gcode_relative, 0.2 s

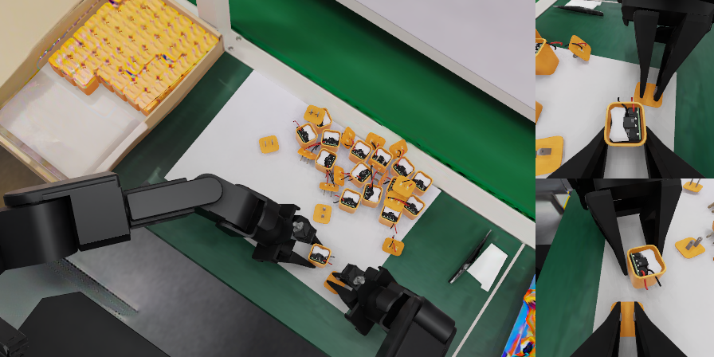R 450 -245 15, 2 81 -58, 100 -2 1, 13. L 465 -187 14, 18 -80 -58, -98 -22 0, 34. Camera 185 -289 1394, 24 17 -96, 57 -82 0

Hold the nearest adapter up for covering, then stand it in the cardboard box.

T1 G91 G1 X2.2 Y0.9 Z1.6 A0.0 B-0.3 C0.4 S4.0
T2 G91 G1 X0.4 Y0.0 Z0.1 A-0.2 B-0.2 C0.0 S25.3
